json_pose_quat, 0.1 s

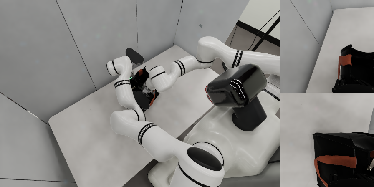R 407 29 175, 42 -13 -90, 90 21 39, 41. L 513 15 185, 31 -44 -85, -94 -25 -21, 20. Camera 55 323 866, 43 -33 -84, -62 -79 -1
{"right": {"position": [0.407, 0.029, 0.175], "rotation": [0.210, 0.624, 0.748, 0.086], "gripper": 0.041}, "left": {"position": [0.513, 0.015, 0.185], "rotation": [0.075, 0.745, -0.606, 0.267], "gripper": 0.020}}

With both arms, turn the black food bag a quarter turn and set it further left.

{"right": {"position": [0.403, 0.045, 0.179], "rotation": [0.197, 0.561, 0.797, 0.107], "gripper": 0.000}, "left": {"position": [0.510, 0.048, 0.187], "rotation": [0.053, 0.791, -0.547, 0.268], "gripper": 0.000}}
